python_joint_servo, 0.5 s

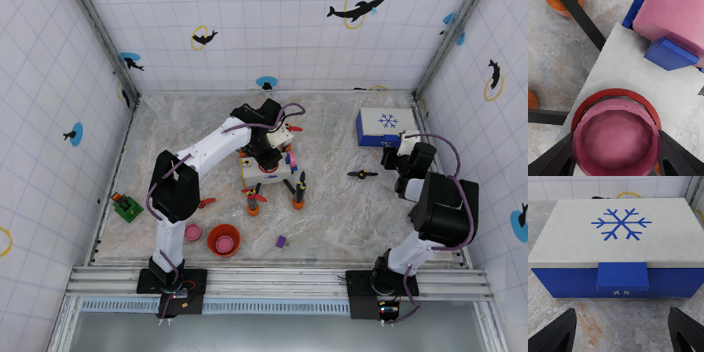R joints -18 96 34 36 -14 -6, 421 -397 94, 90 -3 -43, -4 -100 0, 61. L joints -38 117 103 -63 4 14, 348 25 126, 15 -19 -97, -78 -63 0, 53. Camera -172 14 950, 49 2 -87, 1 -100 -2
right.servo_j([-0.307, 1.674, 0.593, 0.627, -0.253, -0.104])
right.gripper.move(0.061)
left.servo_j([-0.669, 2.038, 1.806, -1.101, 0.062, 0.238])
left.gripper.move(0.053)

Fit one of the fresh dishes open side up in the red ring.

right.gripper.move(0.062)
left.servo_j([-0.667, 2.037, 1.773, -1.069, 0.063, 0.240])
left.gripper.move(0.012)
